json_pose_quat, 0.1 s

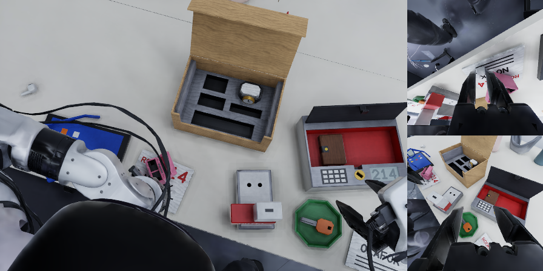R 249 -218 129, 48 62 -62, 78 -62 -2, 51. L 160 71 19, 18 -10 -98, 47 88 0, 15. Camera 96 -36 669, 29 10 -95, 33 -94 0
{"right": {"position": [0.249, -0.218, 0.129], "rotation": [0.196, -0.812, -0.387, -0.390], "gripper": 0.051}, "left": {"position": [0.160, 0.071, 0.019], "rotation": [0.103, 0.243, 0.964, -0.026], "gripper": 0.015}}

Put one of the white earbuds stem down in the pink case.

{"left": {"position": [0.159, 0.072, 0.028], "rotation": [0.098, 0.244, 0.965, -0.023], "gripper": 0.000}}
